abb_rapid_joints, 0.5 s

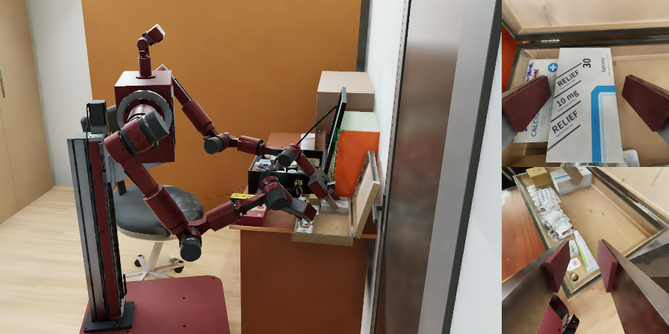R joints 119 -93 -87 -86 25 80 -38, 560 -161 80, 55 45 -70, 64 -77 0, 30. L joints -128 -117 116 -42 15 48 -19, 747 49 40, 60 -24 -76, -38 -93 0, 80. Camera 129 -1766 887, 13 93 -34, 99 -14 0
T_ROB_R: MoveAbsJ [119.5,-93.1,-87.3,-86.3,24.6,80.1,-38.0], vmax, fine, tool0;
T_ROB_R: g_MoveTo 30.5;
T_ROB_L: MoveAbsJ [-128.4,-116.6,115.5,-41.5,15.0,48.2,-18.9], vmax, fine, tool0;
T_ROB_L: g_MoveTo 79.7;

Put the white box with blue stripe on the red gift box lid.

T_ROB_R: g_MoveTo 30.0;
T_ROB_L: MoveAbsJ [-128.4,-116.4,115.5,-41.4,14.7,48.0,-18.3], vmax, fine, tool0;
T_ROB_L: g_MoveTo 47.9;
